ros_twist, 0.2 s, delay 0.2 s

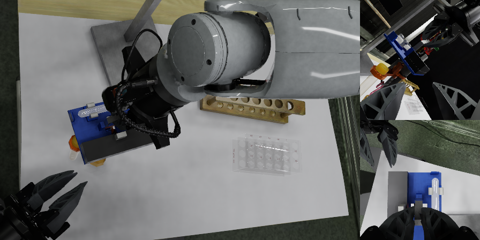R 316 29 274, -7 24 -97, 97 25 -1, 10. L 222 94 209, 60 -79 11, -55 -31 78, 37. Camera 149 203 924, 22 -38 -90, -10 -93 37

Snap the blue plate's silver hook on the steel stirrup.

right_twist: {linear: {x: 0.000, y: 0.000, z: 0.000}, angular: {x: 0.00, y: 0.00, z: 0.00}}
right_gripper: {position: 0.000}
left_twist: {linear: {x: 0.015, y: 0.006, z: 0.014}, angular: {x: -0.37, y: 0.60, z: 0.12}}
left_gripper: {position: 0.042}
